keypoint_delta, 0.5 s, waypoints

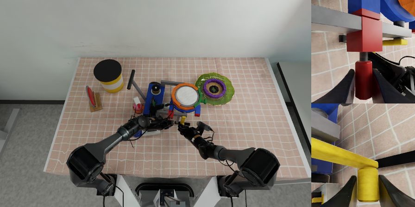R 129 889 324, -39 59 71, 75 65 -12, 24. L 54 824 315, 65 72 24, 76 -64 -13, 18. Camera 947, -2 88 47, 100 2 0

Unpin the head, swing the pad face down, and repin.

R500500500518515497482485502 L496500481488512501515489495
